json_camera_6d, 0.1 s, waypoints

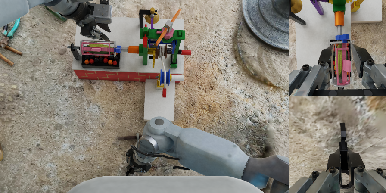R -54 263 1149, -33 54 78, 71 69 -18, 10. L -109 -180 957, 40 24 89, -4 97 -24, 27. Camera 1201, 0 -26 -97
{"right": {"position": [-0.054, 0.263, 1.149], "rotation": [0.629, -0.493, 0.602, 0.707, 0.685, -0.177], "gripper": 0.010}, "left": {"position": [-0.109, -0.180, 0.957], "rotation": [0.917, -0.059, -0.394, -0.041, 0.970, -0.241], "gripper": 0.027}}

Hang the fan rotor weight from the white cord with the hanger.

{"right": {"position": [-0.054, 0.253, 1.108], "rotation": [0.547, -0.612, 0.571, 0.792, 0.600, -0.116], "gripper": 0.000}, "left": {"position": [-0.109, -0.180, 0.957], "rotation": [0.917, -0.059, -0.394, -0.041, 0.970, -0.239], "gripper": 0.027}}
